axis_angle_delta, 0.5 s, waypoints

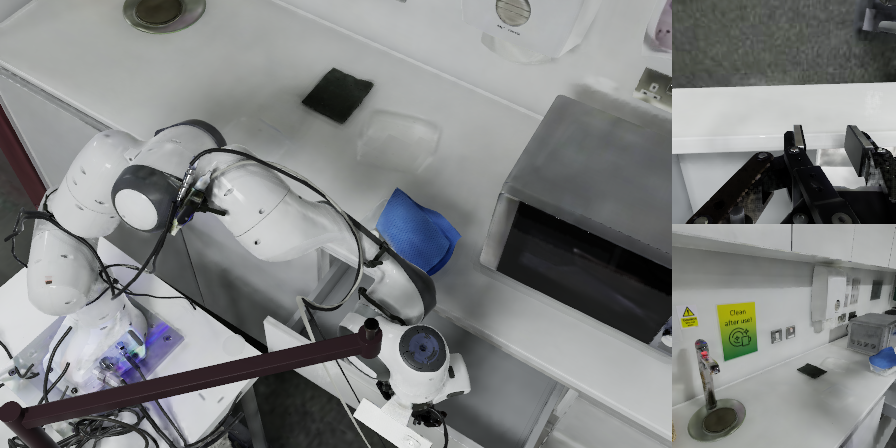R 622 193 -20, -3 8 -100, -100 -4 2, 37. Camera 802 -263 1278, -34 45 -82, 80 60 0

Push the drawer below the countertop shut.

position: -2.0 -3.4 -5.3; rotation: 0.97 -0.15 0.17 6.9; gripper: 3.6
